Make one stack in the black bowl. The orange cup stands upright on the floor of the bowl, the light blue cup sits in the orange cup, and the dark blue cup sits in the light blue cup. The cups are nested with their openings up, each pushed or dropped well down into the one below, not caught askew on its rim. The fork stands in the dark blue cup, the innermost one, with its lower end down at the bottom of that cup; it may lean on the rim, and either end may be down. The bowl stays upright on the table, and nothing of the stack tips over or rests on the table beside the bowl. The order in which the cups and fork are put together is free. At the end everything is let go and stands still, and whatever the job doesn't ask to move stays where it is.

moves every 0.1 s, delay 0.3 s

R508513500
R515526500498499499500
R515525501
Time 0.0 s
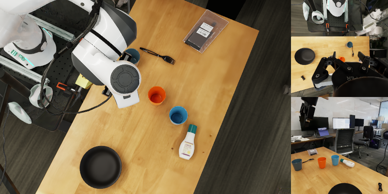C576 R472761336484592535546476585088e388663378

R518532503497498499500
R521535503496498498500
R524540502494498496500
R519532502495498497500
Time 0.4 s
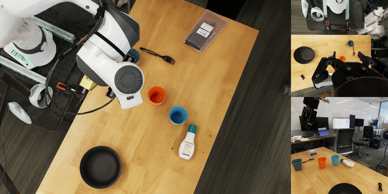C576 R475766336485593533545477586088e391663377

R519533503495498497500
R520534502494498497500
R523539501493498496500
R519533501494499498500
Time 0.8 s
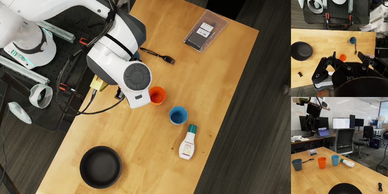C576 R481777336487595528543480588088e396664375

R519535501494499498500
R520536500493499498500
R523540500492499497500
R518534500493499498500
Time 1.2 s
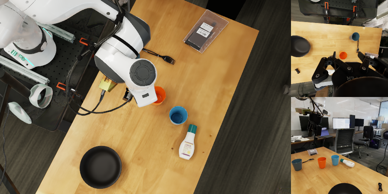C576 R488787337490597522540483590088e402665374

R519535500492499498500
R520536499492500498500
R523540499491500497500
R518533500493500498500
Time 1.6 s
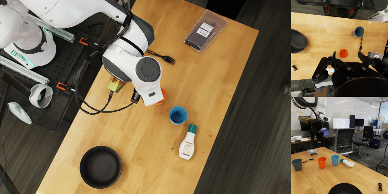C576 R494798337493598516538488592088e409668372

R518535501493499498500
R520536500493499498500
R520533499493500498500
R520534500494500498500
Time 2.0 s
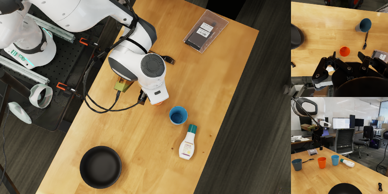C576 R500808337497600509536493593088e417671371

R519532499495500499500
R518527498496501499500
R516524497
R514520497
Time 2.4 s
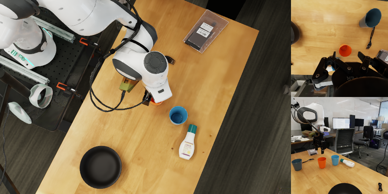C576 R505818337499600503535497594088e424675370

R512517497
R510514498
R509512499
R508511500
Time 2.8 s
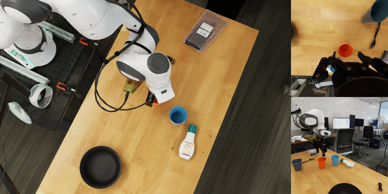C576 R508825337500600501535499594088e430679369

R507511500
R507511500
R506509500
R506506500
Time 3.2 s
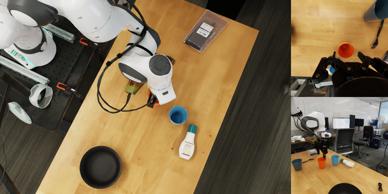C576 R509828337500600501535499594088e433681368

R505503500
R505502500
R505501500
R505501500
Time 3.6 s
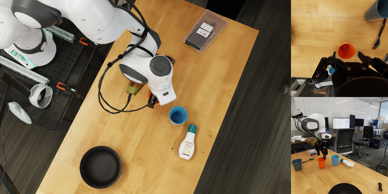C576 R509831337500600500535500594088e434682368

R504501500
R502501500
hold
hold
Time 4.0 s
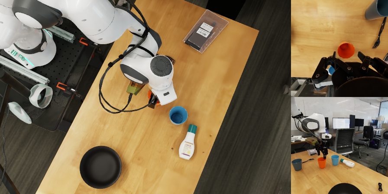C576 R510831337500600500536500593088e435683368

hold
hold
hold
R499507500
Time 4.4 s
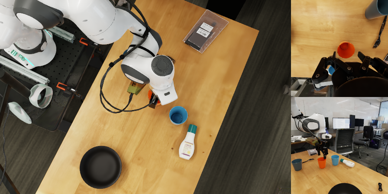C576 R511831337500600500536500593088e435683368

R499516500
R499521499
R500524499
R501521499
R502517499
R503512499
R503509499
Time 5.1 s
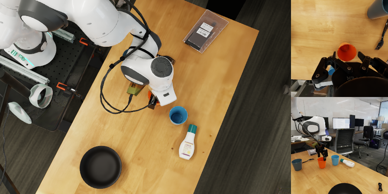C576 R510836337499600500536500593088e438685367

R502505499501500499460
R502503499501500499460
R501501499501500499460
R501501499501500499460
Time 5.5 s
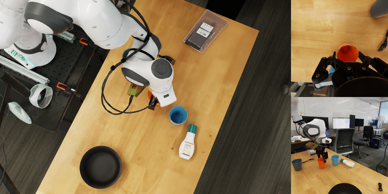C576 R510840337499600500535501594087e440688366

R501501499501500499460
R501501499501500499460
hold
hold
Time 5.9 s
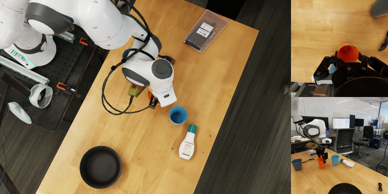C576 R510840337499600500535501594076e440688366

hold
hold
R500491500
R500481500
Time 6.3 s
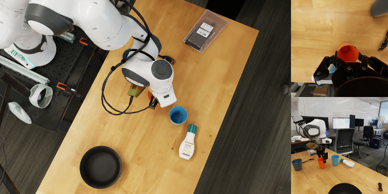C576 R510840337500600500536500593076e440688366

R496463496
R491446493500501500490
R480444484500504501490
R470447476500507502490
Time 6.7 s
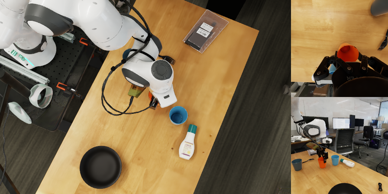C576 R511840336501600500536500593076e439688366

R461455472501509502490
R464469481501507503490
R463479481501508502490
R462485479501509502490
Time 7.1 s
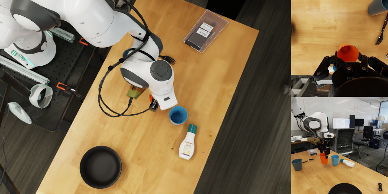C576 R511828330502600499540500592076e433682366

R460488474501510502490
R466489479501509502490
R466488478501509501490
R465487478501510501490
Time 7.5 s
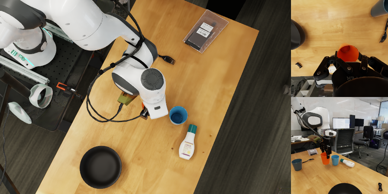C576 R503823321501600499548500588076e428678365

R463486474501511501490
R468487480501508501490
R467487479502509501490
R467487478502509501490
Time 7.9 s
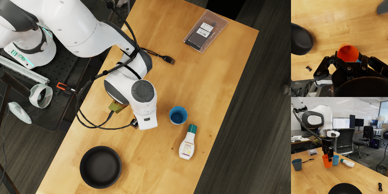C576 R495823311501600499556501583076e426678362

R464487475502511501490
R469487481502508501490
R468487480502509501490
R468487479502509501490
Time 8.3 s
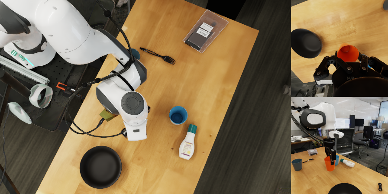C576 R488822302501600498564501577076e423677360

R466486475502511501490
R472487481502508501490
R472487479502509501490
R473487477503509500490
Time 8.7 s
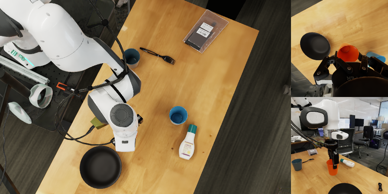C576 R480821292501600498571501570076e421677357

R470486473503511500490
R476488479502508500490
R475489477502508501490
R475490476502509501490
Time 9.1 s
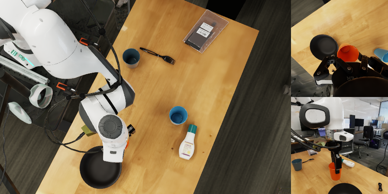C576 R472820283500600498578501563076e419677355

R479491479503508501490
R478493477503507501490
R480496478502505501490
R483498482502504501490
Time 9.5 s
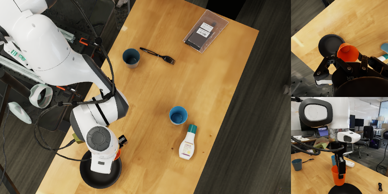C576 R465818275501600498583500555076e417677353

R485499485502503501490
R488500488502502501490
R490499490
R491499492
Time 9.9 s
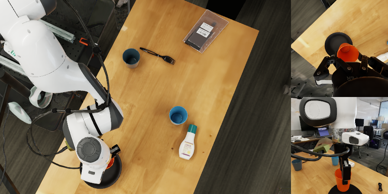C576 R459817268501600498586500550076e416678350

R492499494
R492499494
R492499495
R493498495
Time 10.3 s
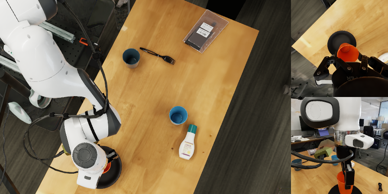C576 R456818264501600498587500549076e417679348

R494498496
R496497499
R497496501
R498496502
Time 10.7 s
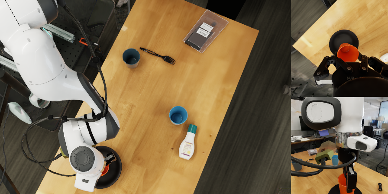C576 R454819262501600498587500549076e417680347

R498495503
R498495503
R499495502
R499496502
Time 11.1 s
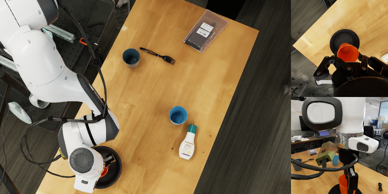C576 R454820261501600498587501549076e417680346

R500497502
R500498502
R501498502
R501498502
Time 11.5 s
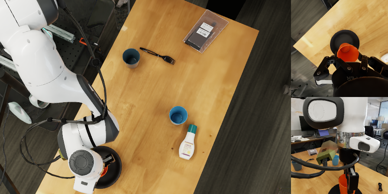C576 R453819261500600500587500549076e417680346

R501498502
R500498502
R499499502
R499499501
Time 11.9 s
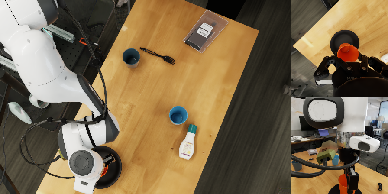C576 R454819261500600500587500549076e417680346

hold
R499500502
R499501502
R499501502
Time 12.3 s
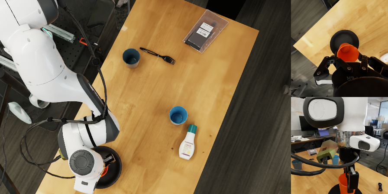C576 R454818261500600500587500549076e417680347

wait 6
R501511499
R502522499
R502535498
R502545496
R501547494
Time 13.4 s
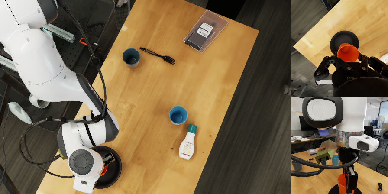C576 R453819262500600500587500549076e417680346

R501545492
R501537490
R502530489
R503523488
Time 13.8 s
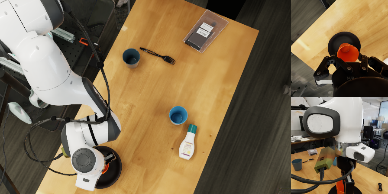C576 R453828264500600500588500548076e420683344

R504520488
R504517488
R504516489
R504513489500499499514
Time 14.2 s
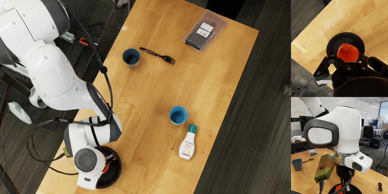C576 R453835264499600500588501548076e423687341

R504511490500499499513
R504510490500499499512
R504509490500499499506
R503509491
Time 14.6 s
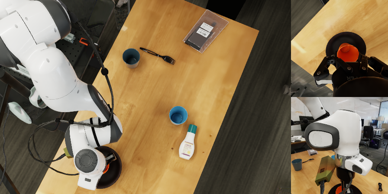C576 R453837264499600500587500548079e424689340

R502509492
R501507494
R501505496
R502502498
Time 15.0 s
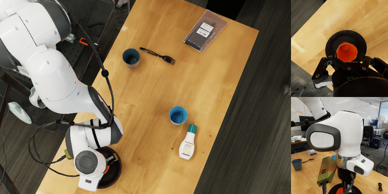C576 R453838263500600500587500549089e424690339

R501499500
R501498501
R500483502
R500470502
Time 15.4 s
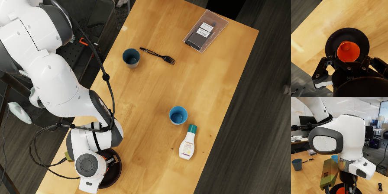C576 R454840261500600501587500549089e424691337

R511455510500499500500
R520444521500497501500
R529454532501494502500
R533468539501493503500
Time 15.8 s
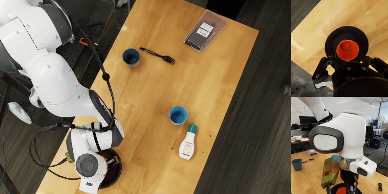C576 R455837260501600500587499549089e424690338

R532483543501492503500
R518493534501494504500
R517497532501494504500
R519497531501494503500
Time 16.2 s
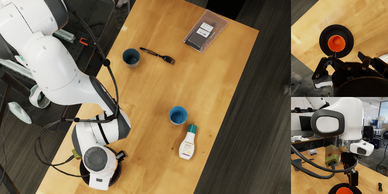C576 R466826265503600499583498556089e423685344

R525496533501493503500
R519496527501495503500
R522495527500494503500
R525495527500493503500
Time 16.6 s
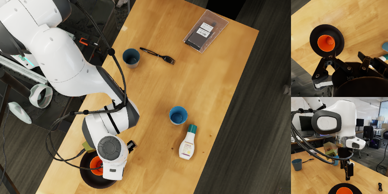C576 R475826273503600500578498563089e425684348

R530495529500492503500
R523495523500494503500
R525496524500494503500
R526497524500494504500
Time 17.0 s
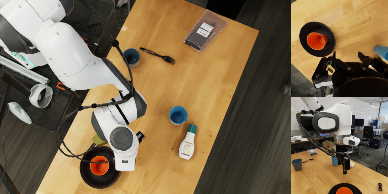C576 R484826280503600500572498570089e427684350

R530499526500492504500
R523500521500495504500
R525501521500494504500
R527502522500494504500
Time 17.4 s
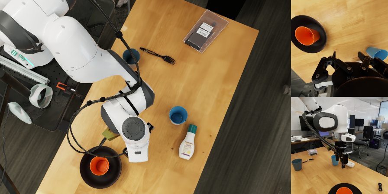C576 R494825287504600500565498576089e429684353

R532502524499492504500
R524502519499494504500
R525502521499494505500
R527502521499493505500
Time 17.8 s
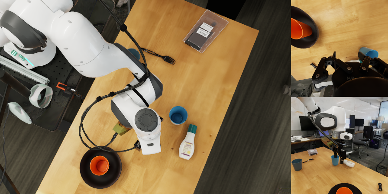C576 R503825294504600501559497581089e432686355

R532501523499492504500
R536502526499492504500
R536503526499492504500
R527503520499495504500
